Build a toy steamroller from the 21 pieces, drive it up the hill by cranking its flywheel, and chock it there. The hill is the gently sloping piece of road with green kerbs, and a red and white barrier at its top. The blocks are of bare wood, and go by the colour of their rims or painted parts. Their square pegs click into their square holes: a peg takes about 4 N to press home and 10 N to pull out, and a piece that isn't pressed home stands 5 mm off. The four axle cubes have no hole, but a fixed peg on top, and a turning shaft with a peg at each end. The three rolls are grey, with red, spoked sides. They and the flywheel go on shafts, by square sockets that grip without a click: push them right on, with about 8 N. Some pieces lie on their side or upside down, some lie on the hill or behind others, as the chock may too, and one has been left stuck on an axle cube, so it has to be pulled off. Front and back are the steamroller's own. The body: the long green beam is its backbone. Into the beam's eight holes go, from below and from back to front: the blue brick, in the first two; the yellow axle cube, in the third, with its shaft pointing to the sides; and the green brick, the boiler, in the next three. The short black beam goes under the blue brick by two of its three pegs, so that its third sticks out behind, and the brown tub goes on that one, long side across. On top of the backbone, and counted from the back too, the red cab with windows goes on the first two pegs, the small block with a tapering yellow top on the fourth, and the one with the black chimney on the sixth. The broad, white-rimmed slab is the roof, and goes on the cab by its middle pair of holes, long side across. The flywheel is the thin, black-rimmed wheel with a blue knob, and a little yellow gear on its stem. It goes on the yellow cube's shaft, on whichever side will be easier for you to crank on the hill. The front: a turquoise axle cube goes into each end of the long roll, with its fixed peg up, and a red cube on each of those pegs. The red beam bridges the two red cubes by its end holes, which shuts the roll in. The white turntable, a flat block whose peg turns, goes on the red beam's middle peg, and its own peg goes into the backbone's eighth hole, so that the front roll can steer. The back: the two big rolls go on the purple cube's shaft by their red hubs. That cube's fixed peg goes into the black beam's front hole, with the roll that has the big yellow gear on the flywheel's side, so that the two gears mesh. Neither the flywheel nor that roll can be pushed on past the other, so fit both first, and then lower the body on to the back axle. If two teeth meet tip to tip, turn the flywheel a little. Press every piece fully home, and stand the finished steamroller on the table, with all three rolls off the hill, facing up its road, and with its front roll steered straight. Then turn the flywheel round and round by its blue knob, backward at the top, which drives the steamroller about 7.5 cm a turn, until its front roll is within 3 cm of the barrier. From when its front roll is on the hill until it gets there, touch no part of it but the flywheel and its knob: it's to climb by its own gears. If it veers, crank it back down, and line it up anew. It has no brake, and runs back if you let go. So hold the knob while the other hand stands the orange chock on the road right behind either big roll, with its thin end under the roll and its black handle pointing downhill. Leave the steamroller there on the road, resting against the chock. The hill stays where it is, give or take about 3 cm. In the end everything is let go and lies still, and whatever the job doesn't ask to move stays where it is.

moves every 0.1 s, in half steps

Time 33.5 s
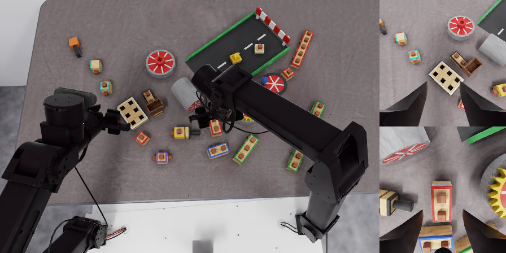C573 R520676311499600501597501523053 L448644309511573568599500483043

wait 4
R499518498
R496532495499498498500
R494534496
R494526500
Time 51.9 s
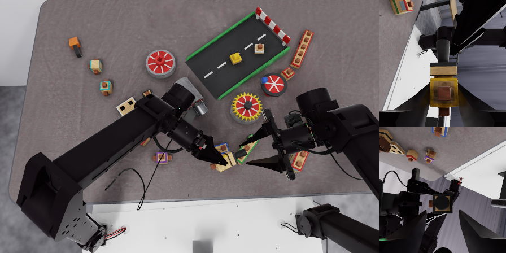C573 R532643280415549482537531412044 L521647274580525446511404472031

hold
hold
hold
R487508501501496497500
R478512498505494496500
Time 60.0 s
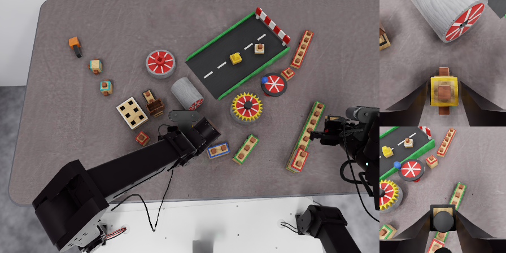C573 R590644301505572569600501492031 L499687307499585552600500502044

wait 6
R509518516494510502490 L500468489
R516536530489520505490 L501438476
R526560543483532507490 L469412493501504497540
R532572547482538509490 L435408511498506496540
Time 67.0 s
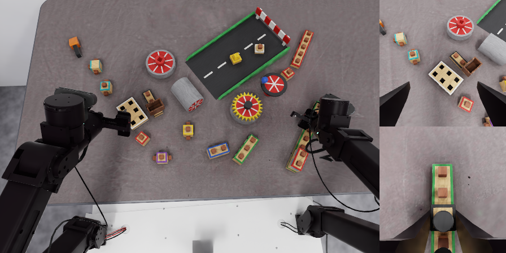C573 R600684315527584548587499451031 L448644309512573567598500483091

R498504494499500503490
R499502498499500503490
R499498503501500502490
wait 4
R499500498500500500514
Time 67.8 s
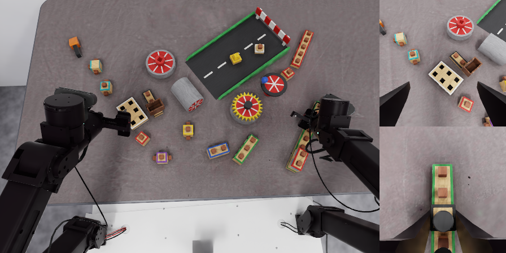C573 R600684315527583548587499451031 L448644309512573567598500483091

R499502498500500500514
R499502498500500500512
hold
R501496502
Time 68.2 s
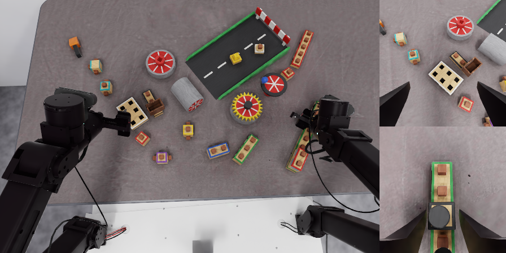C573 R600685315527584547587499451044 L448644309512573567598500483091

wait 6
R494470491
R487440484
R485406478498500501510
R487394473494500500510
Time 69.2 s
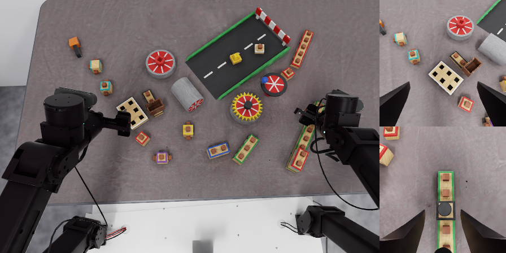C573 R598670314526582550588501452050 L448644309512573567598500483091

R477410507493488499506
R463434543490476497500
R451456570490468496500
R444462579492464497500
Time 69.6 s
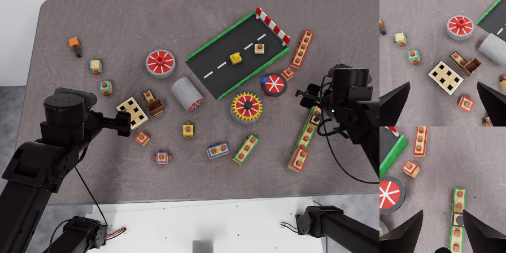C573 R591656324520583552594499465053 L448644309512573567598500483091

R438474581492464497500
R434480581492464497500
R430488578494462496500
R426492578494462496500
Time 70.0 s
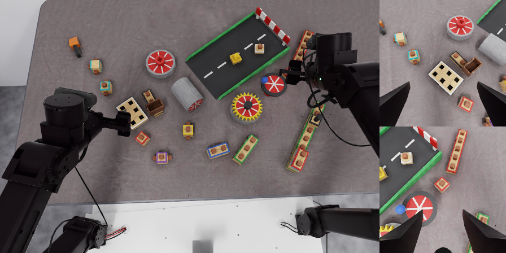C573 R578651341510584554599497487053 L448644309512573567598500483091

R421498575495462498500
R417502572495462498500
R413510568494462496500
R410516565496462495500
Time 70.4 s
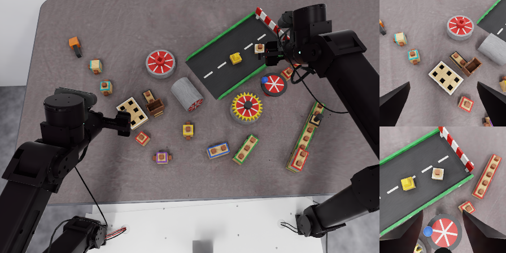C573 R563650356499584555599495510053 L448644309512573567598500483091

R407526559496462495500
R406532555497462497500
R409550548497464497500
R411568541497466497500
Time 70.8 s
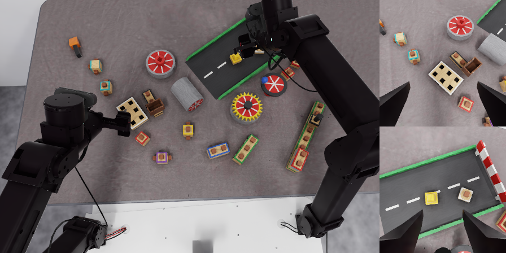C573 R545655367489584553594492532053 L448644309512573567598500483091

R445590529497478497500
R475602519497490499500
R495588515
R496568517
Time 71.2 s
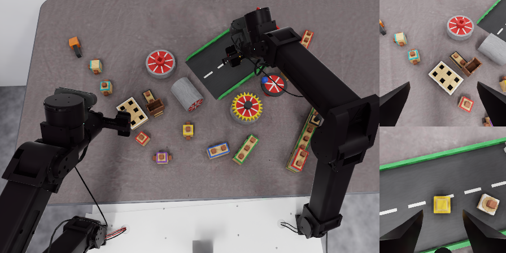C573 R540671370486585551592492539053 L448644309512573567598500483091

R494536513
R496518506
R499510503
R498512501
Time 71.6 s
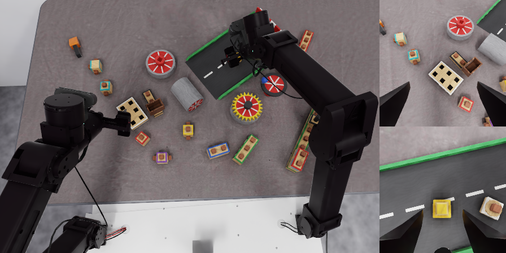C573 R540673371485584552592492539053 L448644309512573567598500483091

R498512501
R497512499
R499510498
R500506500
hold
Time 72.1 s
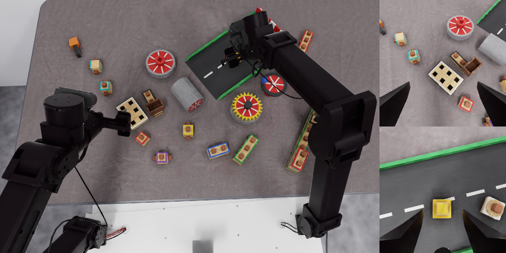C573 R540675371486585551592492539053 L448644309512573567598500483091

hold
hold
hold
R499518503
R497532503
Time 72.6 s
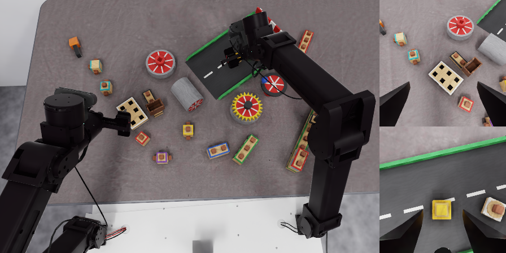C573 R540676371486585551592492539053 L448644309512573567598500483091

R497536503499502498500
R498530505
R497520508
R497516508
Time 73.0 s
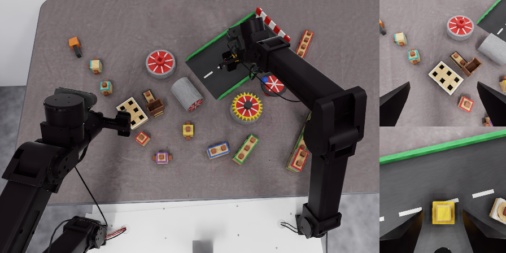C573 R539682372486585551592492539053 L448644309512573567598500483091

R498516505
R499514507
R500510504
R500510504
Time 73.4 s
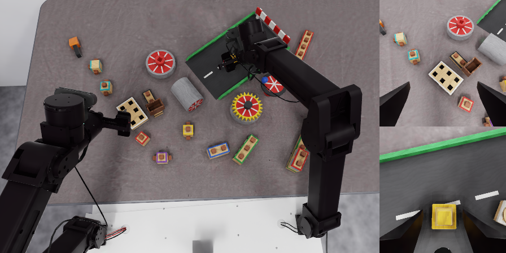C573 R539684373486585551592492539053 L448644309512573567598500483091

R500512504
R501510502
R501504502
hold
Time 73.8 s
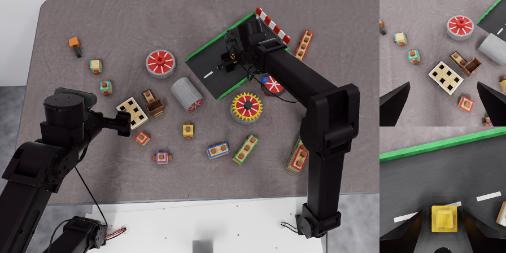C573 R539685374486585551592492539053 L448644309512573567598500483091

R500502500502500499460
R502502499500500500460
R502500499500500500460
R500498500500500500470
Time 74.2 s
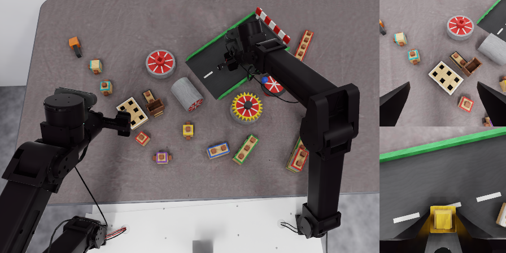C573 R539686374486585551592492539031 L448644309512573567598500483091

R502500499500500500470
R501500497500500500470
hold
hold
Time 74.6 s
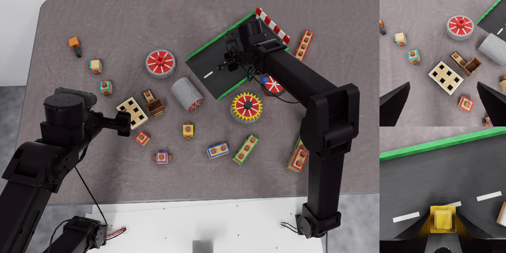C573 R539686374486585551592492539031 L448644309512573567598500483091

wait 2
R499466503
R499434503
R522408485500510500490
R548406463498518501490
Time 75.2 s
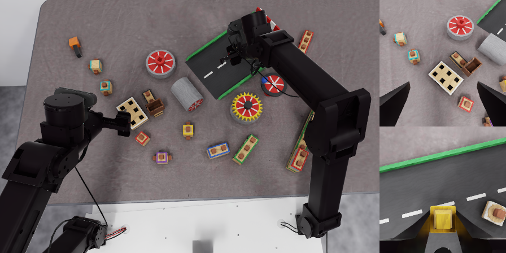C573 R541674372487585551593492537031 L448644309512573567598500483091

R572426443496528502490
R582446432497534503490
R581460424497536503490
R578464421497536503490
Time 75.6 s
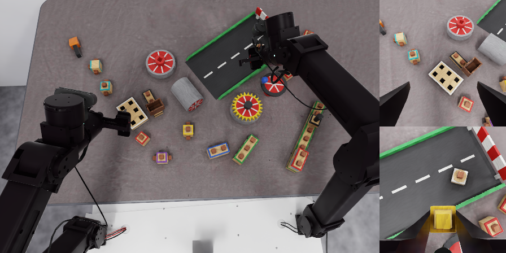C573 R556663359496586551598494518031 L448644309512573567598500483091

R576472417500536504490
R576480415500536504490
R572488412502536504490
R570492411502536504490
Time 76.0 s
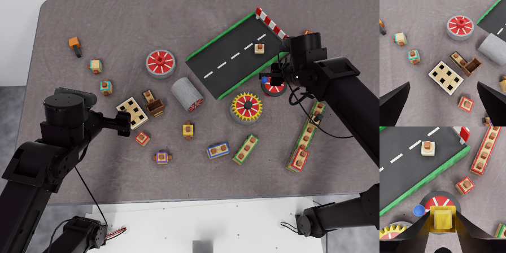C573 R570661341505587550600496496031 L448644309512573567598500483091

R566500408502536504490
R565506409503536503490
R561514406503536503490
R559516407505536502490
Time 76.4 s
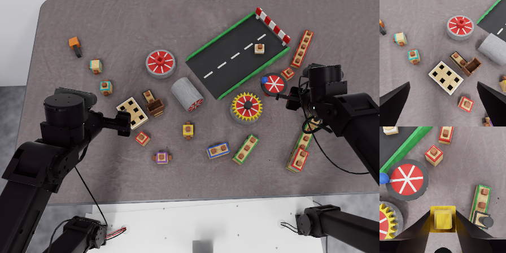C573 R582663322514587548597498475031 L448644309512573567598500483091

R553526407505536502490
R551534408504536500490
R544546422504532500490
R538550435506528500490
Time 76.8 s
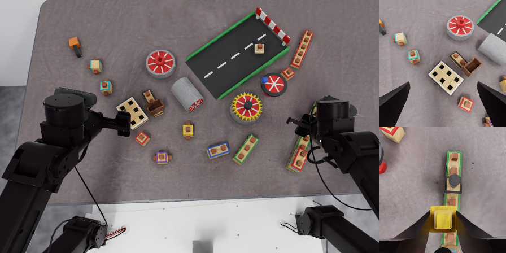C573 R591672304522587544590499456031 L448644309512573567598500483091

R521548468506516500490
R510544494506508500490
R504520509506504500490
R503502507506504498490
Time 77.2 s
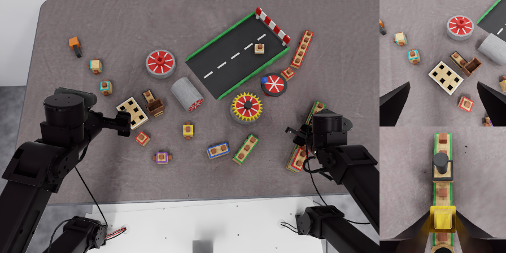C573 R592680301524586544588500452031 L448644309512573567598500483091

R503494507
R503494503
R505496502
R505496502
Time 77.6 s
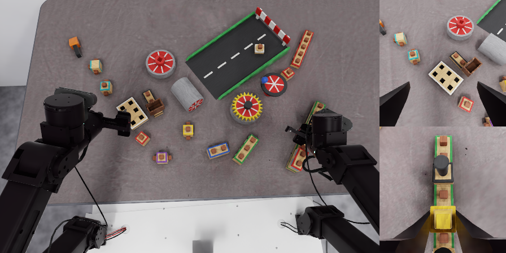C573 R592679302525586545588500452031 L448644309512573567598500483091

R503496501
R503496501
hold
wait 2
R500506500
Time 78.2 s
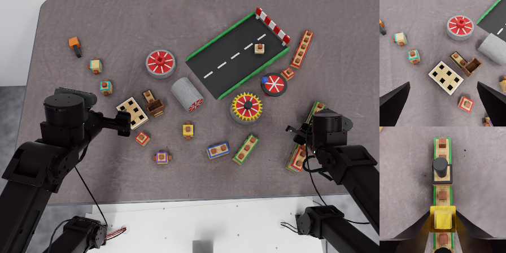C573 R593679302525585545587500451031 L448644309512573567598500483091

R500512500
R500516500498498501490
R500512500
R498508501
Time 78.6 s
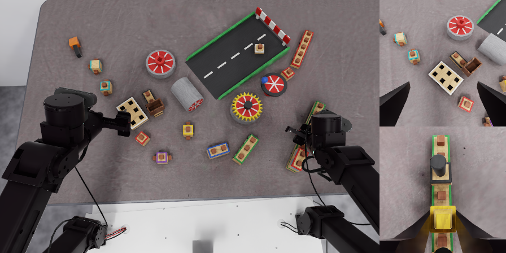C573 R593681302526585545587500451031 L448644309512573567598500483091

R498508501
R497508499
R496510500
R496510500
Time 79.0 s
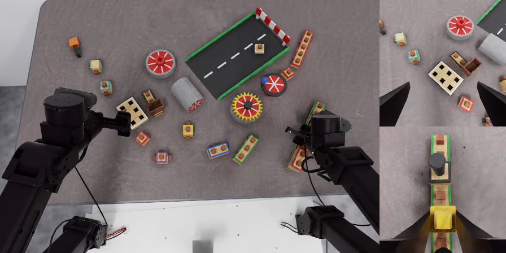C573 R593682302526585545587500451031 L448644309512573567598500483091

R496510500
R496508500
R495508498
R496508495
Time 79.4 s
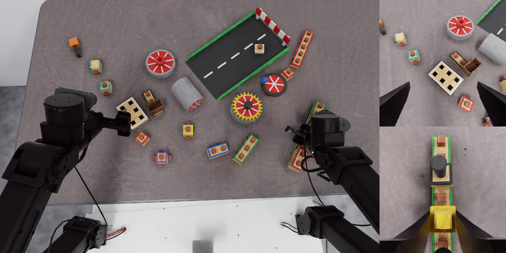C573 R593682302526585546587500451031 L448644309512573567598500483091

R496508495
R495508493
R495508493
R495508493
R496506495
R498506494
R498506494
R498504494
R498504496
R497504497
R497504497
R497504497
R498502496
R498504496
R497504497
R497502497
R498502496
R496504495
R493504494496498500490
R495504493
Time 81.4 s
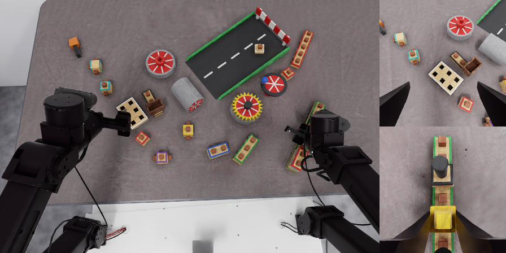C573 R593682303526585546587499451031 L448644309512573567598500483091

R494504491
R496504491
R496506491
R497506493
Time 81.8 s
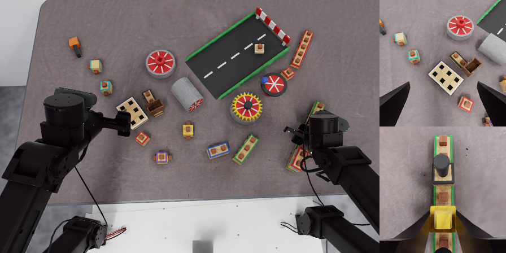C573 R593682302526585546588499452031 L448644309512573567598500483091

R499506492
R500506494
R500506496
R498506496
R498506494
R498506494
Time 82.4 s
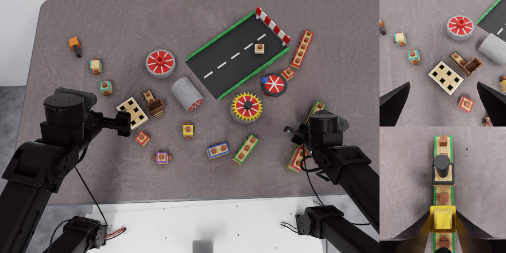C573 R593682303527585546588499452031 L448644309512573567598500483091

R498506494
R498506494
R498506494
R498506494
R498506494
R498506494
R498506494
R498506494
R498506494
R498506494
R498502494
R498498494
R498492494
R500486496
R501488497
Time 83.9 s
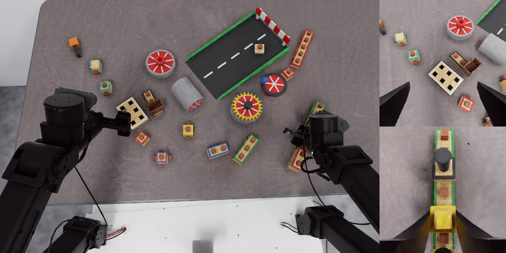C573 R592682301524587543588499453031 L448644309512573567598500483091

R503490501
R504490505
R505490507
R505490507506502498490
R505490507506502498490
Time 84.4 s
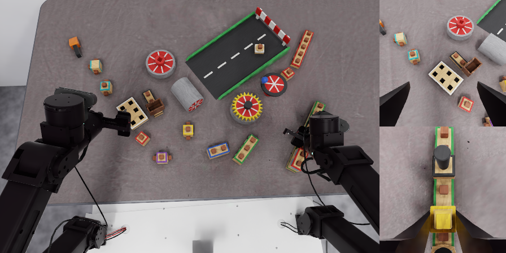C573 R591682300524587543588499453031 L448644309512573567598500483091

R506490509
R506490509
R506492509
R505494507
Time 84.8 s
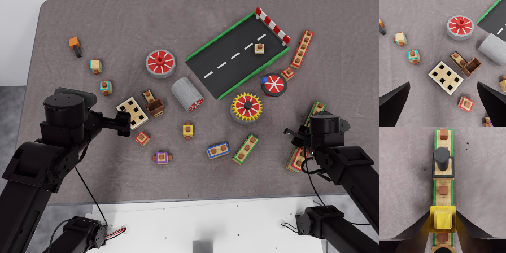C573 R592681301524587544588499453031 L448644309512573567598500483091

R504496505
R502496504
hold
hold
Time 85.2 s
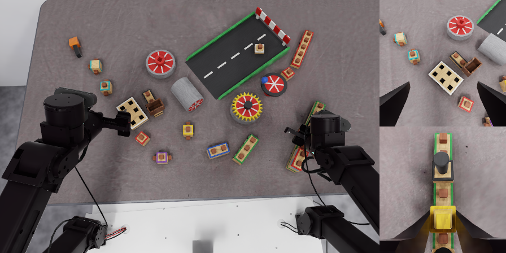C573 R592681301525586545588499452031 L448644309512573567598500483091

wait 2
R503504503
R505506507497502499490
R504508505
R503506501
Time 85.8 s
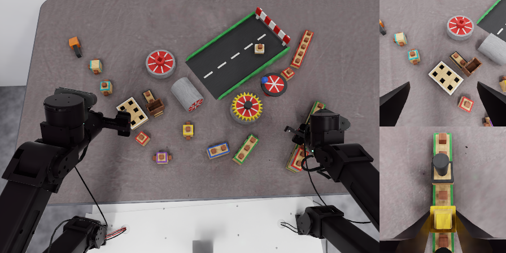C573 R593682302526586544587499451031 L448644309512573567598500483091

R502506499
R502508499
R500508500
R500508500
